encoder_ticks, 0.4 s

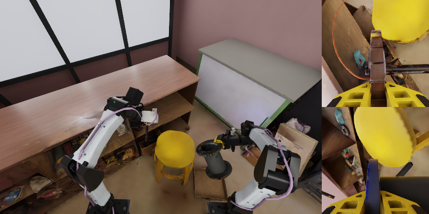R joints -19 100 68 -61 -51 21, 322 -283 197, 22 74 -63, -56 -44 -71, 13. L joints -23 98 111 -75 8 69, 353 133 356, 37 -30 -88, -92 1 -39, 12. Camera -79 33 940, 67 2 -74, 3 -100 0
1836,3187,2825,1354,1472,2285,13,1782,3166,3314,1193,2134,2831,12

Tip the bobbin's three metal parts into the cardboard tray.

1787,3304,2887,1268,1553,2166,0,1782,3166,3314,1193,2134,2831,0
